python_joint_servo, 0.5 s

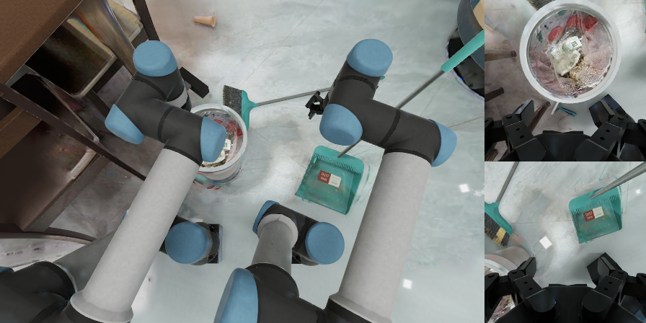R joints -205 -117 115 -88 -90 18, 327 -202 459, 0 1 -100, -67 -74 -1, 85. L joints -203 -116 116 -89 -90 18, 332 205 450, -1 0 -100, -65 -76 1, 85. Camera -5 29 1139, 31 1 -95, 0 -100 -1
right.servo_j([-3.572, -2.048, 2.014, -1.538, -1.564, 0.307])
right.gripper.move(0.085)
left.servo_j([-3.544, -2.024, 2.021, -1.554, -1.572, 0.307])
left.gripper.move(0.085)

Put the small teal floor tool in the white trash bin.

left.servo_j([-3.544, -2.025, 2.017, -1.552, -1.572, 0.307])
left.gripper.move(0.034)
